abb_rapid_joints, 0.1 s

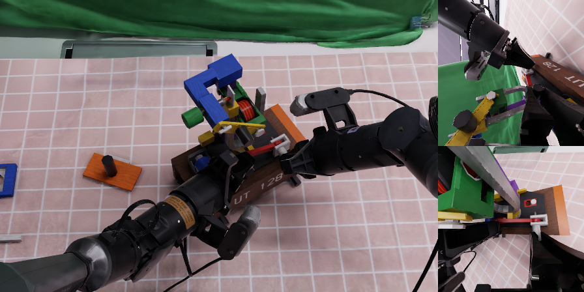R joints 12 110 -74 47 42 -43, 412 -83 96, 27 56 -78, 49 -78 -39, 12. L joints -38 105 -48 8 -34 89, 384 -11 122, 69 -63 -36, -20 31 -93, 15. Camera -1 14 861, 49 1 -87, 3 -100 0
T_ROB_R: MoveAbsJ [12.2,110.0,-74.3,46.8,41.8,-43.4], vmax, fine, tool0;
T_ROB_R: g_MoveTo 12.3;
T_ROB_L: MoveAbsJ [-37.6,105.0,-48.3,8.0,-33.7,89.1], vmax, fine, tool0;
T_ROB_L: g_MoveTo 14.8;

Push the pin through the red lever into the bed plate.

T_ROB_R: MoveAbsJ [12.2,110.2,-74.6,47.2,41.8,-43.5], vmax, fine, tool0;
T_ROB_R: g_MoveTo 5.5;
T_ROB_L: g_MoveTo 0.0;
